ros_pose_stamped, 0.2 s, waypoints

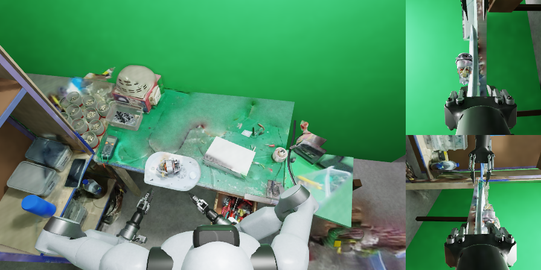R 341 69 12, 70 71 -7, 5 5 100, 46. L 367 266 16, 91 -41 -7, -7 2 -100, 50. Camera 3 36 1282, 48 -3 -88, -3 -100 1
right_pose: {position: {x: 0.3407, y: 0.0690, z: 0.0117}, orientation: {x: 0.276, y: 0.679, z: 0.630, w: 0.257}}
right_gripper: {position: 0.0461}
left_pose: {position: {x: 0.3669, y: 0.2664, z: 0.0162}, orientation: {x: -0.401, y: 0.613, z: -0.573, w: 0.366}}
left_gripper: {position: 0.0496}

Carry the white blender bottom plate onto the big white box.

right_pose: {position: {x: 0.3453, y: 0.0717, z: 0.0119}, orientation: {x: 0.280, y: 0.673, z: 0.631, w: 0.264}}
right_gripper: {position: 0.0473}
left_pose: {position: {x: 0.3703, y: 0.2648, z: 0.0162}, orientation: {x: -0.401, y: 0.613, z: -0.573, w: 0.366}}
left_gripper: {position: 0.0500}
